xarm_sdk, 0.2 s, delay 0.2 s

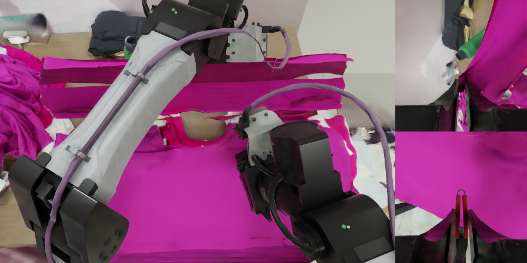R 225 -105 182, 65 30 -70, 41 -91 -1, 16. L 471 8 287, 73 0 -68, -68 0 -73, 9. Camera 1 -10 726, 52 -1 -85, -3 -100 -1
right.set_servo_cartesian([224.7, -105.0, 181.7, -179.2, -45.6, 23.7])
right.set_gripper_position(158)
left.set_servo_cartesian([471.3, 7.6, 287.2, -133.2, 0.1, -90.0])
left.set_gripper_position(87)

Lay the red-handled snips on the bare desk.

right.set_servo_cartesian([206.4, -231.5, 251.3, -180.8, -47.2, 4.9])
right.set_gripper_position(0)
left.set_servo_cartesian([365.3, 9.8, 273.7, -145.3, 0.6, -90.4])
left.set_gripper_position(0)
